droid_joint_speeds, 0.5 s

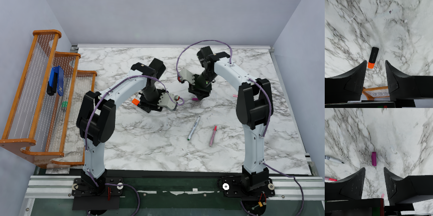R joints 19 126 105 -61 -18 -68, 415 -136 51, 0 35 -94, 100 -3 -1, 48. L joints -32 114 94 -64 11 78, 340 97 80, -2 -22 -98, -94 34 -6, 46. Camera -165 39 951, 49 0 -87, 0 -100 0

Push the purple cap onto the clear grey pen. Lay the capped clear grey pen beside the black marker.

[0.00, 0.00, -0.01, 0.00, 0.00, 0.00, 0.42, -0.23, -0.20, -0.41, 0.66, -0.08, -0.90, 0.45]
